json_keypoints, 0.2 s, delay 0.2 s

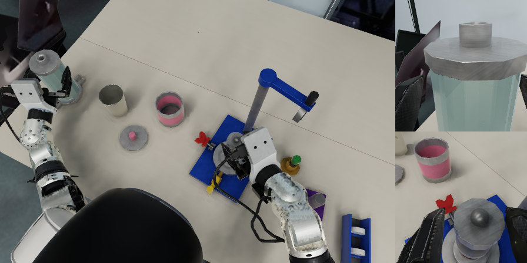R 327 13 132, 45 78 -43, 87 -50 0, 50. L 265 489 109, 86 49 12, 49 -87 0, 81. Camera 92 -37 697, 34 21 -92, 52 -85 0
{"right": {"points": [273.1, -81.4, 183.2, 296.7, 30.2, 131.9, 357.6, -4.9, 131.8]}, "left": {"points": [161.8, 430.3, 94.0, 290.2, 445.4, 108.8, 240.3, 533.1, 108.7]}}

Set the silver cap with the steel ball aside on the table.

{"right": {"points": [272.9, -81.4, 183.0, 306.5, 24.6, 131.8, 347.9, 0.6, 131.8]}, "left": {"points": [162.6, 429.7, 94.4, 291.6, 442.9, 109.9, 240.9, 533.1, 109.9]}}
